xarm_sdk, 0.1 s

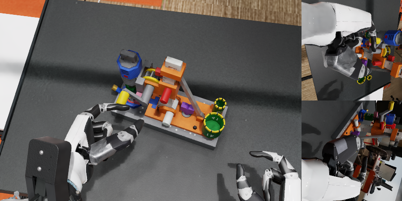R 275 -166 160, 64 77 3, 74 -62 25, 23, tips 10 86 182, 0 123 182, -11 82 116, -28 85 117, -46 87 119. L 312 31 198, 64 -76 -12, -64 -61 46, 39, tips 6 -73 186, -4 -131 181, -16 -84 118, -33 -83 117, -51 -87 118. Camera 93 -33 765, 40 6 -91, 14 -99 0
right.set_servo_cartesian([274.8, -165.6, 159.7, 83.5, -75.2, 146.6])
right.set_gripper_position(203)
right.move_thumb(10.5, 85.6, 182.1)
right.move_index(-0.2, 123.4, 181.8)
right.move_middle(-10.7, 82.2, 116.2)
right.move_ring(-28.1, 84.6, 116.9)
right.move_little(-46.0, 86.9, 118.8)
left.set_servo_cartesian([312.0, 30.8, 197.6, 104.7, -61.6, 26.9])
left.set_gripper_position(336)
left.move_thumb(5.8, -73.1, 185.8)
left.move_index(-4.1, -130.7, 181.5)
left.move_middle(-15.7, -83.5, 118.1)
left.move_ring(-33.0, -83.1, 116.6)
left.move_little(-50.8, -86.7, 117.7)

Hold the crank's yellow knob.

right.set_servo_cartesian([274.7, -165.5, 159.7, 83.2, -75.3, 146.9])
right.set_gripper_position(266)
right.move_thumb(10.5, 85.9, 182.0)
right.move_index(-0.2, 123.0, 181.7)
left.set_servo_cartesian([310.0, 35.9, 202.4, 94.3, -52.2, 41.6])
left.set_gripper_position(311)
left.move_thumb(5.8, -73.0, 185.9)
left.move_index(-4.1, -130.8, 181.5)
left.move_middle(-15.6, -83.6, 117.9)
